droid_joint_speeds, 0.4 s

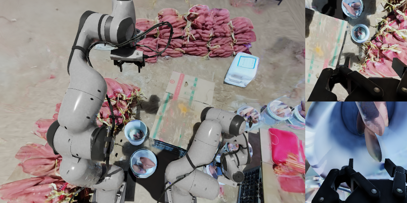R joints -21 59 -35 -135 129 131 -152, 185 -594 191, 39 -12 -91, 28 96 -1, 72. L joints -4 -2 -10 -78 -2 71 -15, 473 99 918, -8 0 -100, 0 100 0, 89. Camera -106 -26 1547, 54 0 -84, 4 -100 2

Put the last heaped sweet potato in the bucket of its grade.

[0.53, -0.59, -0.33, -0.18, -1.35, 0.76, 1.31, 0.10, 0.00, 0.00, 0.00, 0.00, 0.00, 0.00, 0.00, 0.00]
